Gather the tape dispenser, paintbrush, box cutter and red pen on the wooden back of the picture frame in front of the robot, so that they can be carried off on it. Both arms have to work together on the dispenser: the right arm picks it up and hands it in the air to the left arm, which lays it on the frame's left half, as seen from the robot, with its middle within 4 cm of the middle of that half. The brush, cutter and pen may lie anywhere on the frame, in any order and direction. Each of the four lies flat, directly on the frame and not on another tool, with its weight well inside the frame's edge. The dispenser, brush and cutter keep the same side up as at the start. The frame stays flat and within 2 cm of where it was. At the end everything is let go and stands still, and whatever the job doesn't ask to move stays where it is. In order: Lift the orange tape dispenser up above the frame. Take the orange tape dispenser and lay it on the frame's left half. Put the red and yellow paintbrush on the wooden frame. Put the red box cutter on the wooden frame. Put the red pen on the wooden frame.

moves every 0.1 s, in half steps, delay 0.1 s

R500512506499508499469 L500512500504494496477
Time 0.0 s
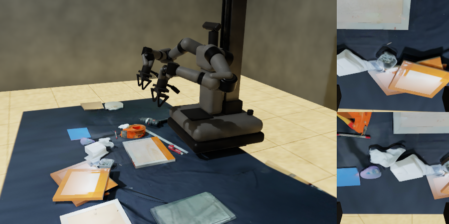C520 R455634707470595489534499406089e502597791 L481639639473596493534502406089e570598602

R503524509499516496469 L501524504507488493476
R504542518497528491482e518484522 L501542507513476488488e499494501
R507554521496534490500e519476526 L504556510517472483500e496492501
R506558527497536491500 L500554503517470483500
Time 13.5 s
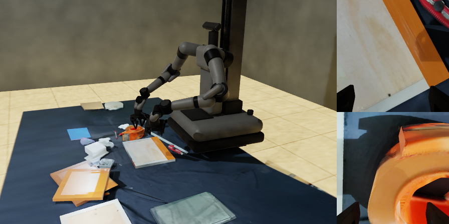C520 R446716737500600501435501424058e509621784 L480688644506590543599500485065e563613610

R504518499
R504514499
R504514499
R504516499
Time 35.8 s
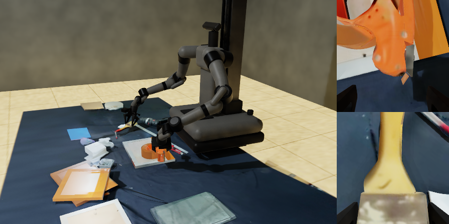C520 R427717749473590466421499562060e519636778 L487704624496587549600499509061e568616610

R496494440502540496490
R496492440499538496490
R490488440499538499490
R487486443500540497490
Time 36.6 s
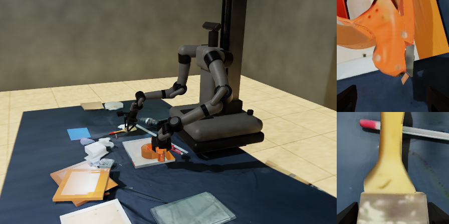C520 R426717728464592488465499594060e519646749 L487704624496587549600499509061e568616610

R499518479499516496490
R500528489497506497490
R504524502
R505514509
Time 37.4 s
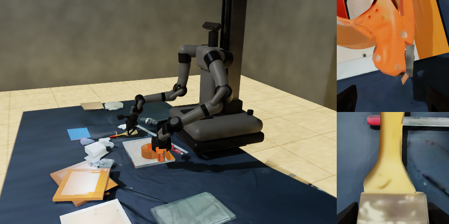C520 R429721724468594492475500597060e519647741 L487704624496587549600499509061e568616610

R556504518502500487490
R559502518502500487490
R562500516502500487490
R563498514503500486490
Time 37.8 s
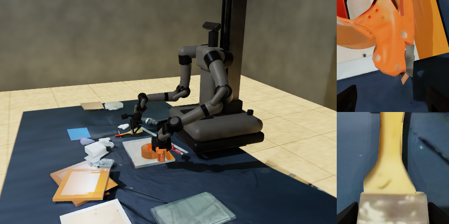C520 R438720728473596494475499597060e525649744 L487704624496587549600499509061e568616610

R556494513502500487490
R549488511500500489490
R524476505497498497490
R503466497496494507490
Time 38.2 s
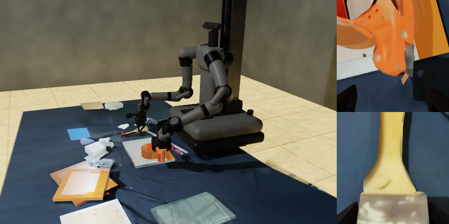C520 R447717730480598497475498597060e530651747 L487704624496587549600499509061e568616610

R482450490493488518490
R472442485490482524490
R475452488490482524490
R480460491491484520490
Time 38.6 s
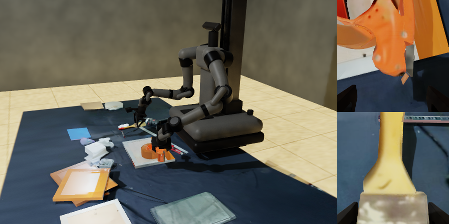C520 R442707728467594491467498594060e532652752 L487704624496587549600499509061e568616610

R496482493494490508490
R503496494
R506500494
R506500494
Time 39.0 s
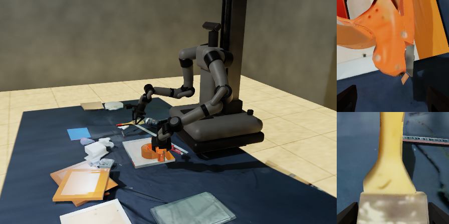C520 R440703728462592487462497593060e533652756 L487704624496587549600499509061e568616610

R506500494
R506500494
R503500497
hold
hold
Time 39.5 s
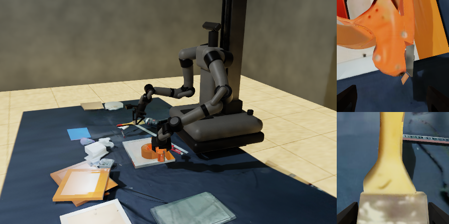C520 R441703728462592486462498592060e534652756 L487704624496587549600499509061e568616610

hold
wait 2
R502502490500492500490 L500500500500500500478
R502504482500484500490 L500500500500500500478
R502506470500472500490 L500500500500500500489
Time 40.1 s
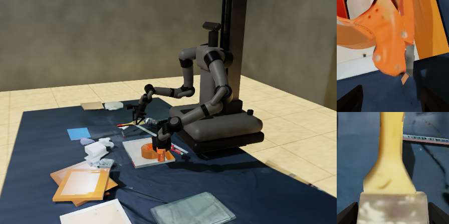C520 R441704726463592484458499591060e533651757 L487704624496587549600499509044e568616610

R499508467503466500490
R495506466503464500490
R496508467503464500490
R496508467504462502490
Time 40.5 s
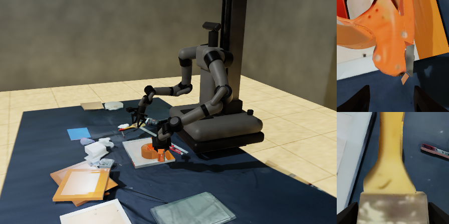C520 R443705717468591475437500578060e528647765 L487704624496587549600499509038e568616610

R495506469504462502490
R494506470504464502490 L517498515494492497500
R491504473504464502490 L533494529490486496500
R492504472504466502490 L553494544487484493500
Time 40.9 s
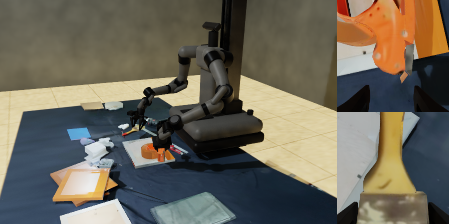C520 R444707708477592467418500557060e521641770 L488703625495588546599499514038e570614609

R491504476503468503490 L567500544485482490500
R488502484503478503490 L550500532487486493500
R490502487504480502490 L545496532487486493500
R491504481503476500490 L551496539485482490500
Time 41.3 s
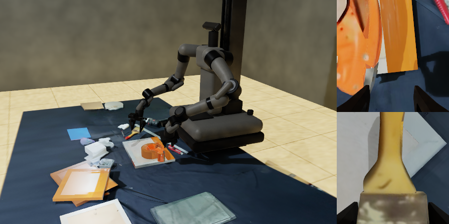C520 R445708702484592463408500539060e515636770 L498702633495593537597495525038e577607605

R492502480501476501490 L555492549488484490500
R489502477503474503490 L546494548485482493500
R492504469501470501490 L546498551480478491500
R492502480501478501490 L533500546487484493500
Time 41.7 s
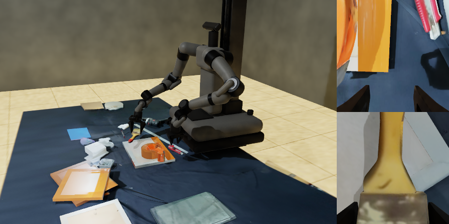C520 R445710697492592462402500520060e510633769 L508701641497597524591492540038e579605605

R491498476500480503490 L513502554489486494500
R494502470501474501490 L509506561483482494500
R496504473501476501490 L505504578490486496500
R492502472500476503490 L490510573490484496500
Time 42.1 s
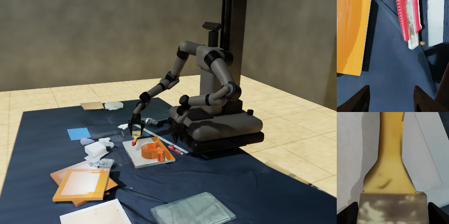C520 R446712692499592461400500503060e506630766 L513702652502599514585491553038e576613609

R492506474501472501490 L482520565485480493500
R495506480501478501490 L482518559490488496500
R495518480500490503490 L483516543494496500500
R493532481 L488522520494496500500
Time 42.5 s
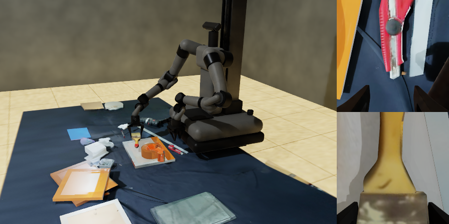C520 R446714688505592462401500486060e503629761 L511705664505600507578492562038e567625618

R498536483 L495526518
R495522486 L497518517497498500500
R490512493 L500520511
R487510498 L501522510
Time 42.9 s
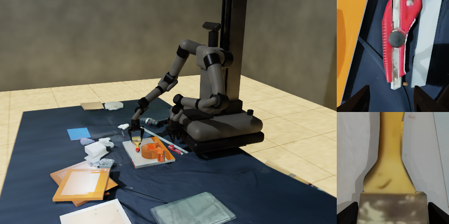C520 R447719685507592462401501484060e503631756 L509708666505600504577493564038e565629622

R489508500 L501522510
R492508500 L500518508e493502504
R492506500 L498516507e493500504
R490506501 L496514507
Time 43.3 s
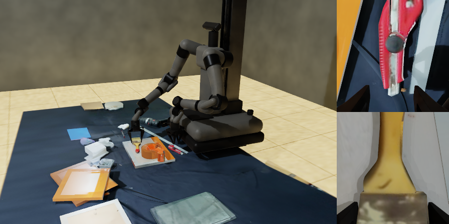C520 R447720685507592462401501484060e503631755 L510712667506600503576493565038e564631624

R489506500 L493514507
R489506500 L496512507
R490502498 L496506504
R492502500 L498504504
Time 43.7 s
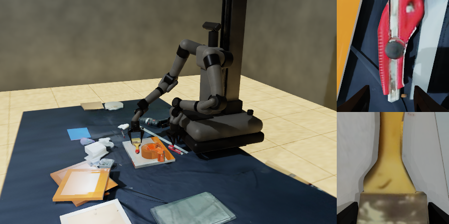C520 R447721685507592462401501484060e503631754 L509714667506600503576493565038e563631625

R490502501 L499504501
R490502501 L499504501
R491502503 L500504503
R494500503
R497500503
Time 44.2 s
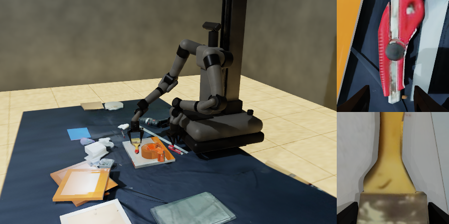C520 R446721685506592462401500485060e503631754 L509714668506600503576494564038e563631625

hold
hold
hold
R499500499500500500518 L500504503494502497506
R499500499500500500518 L497506503486502494506
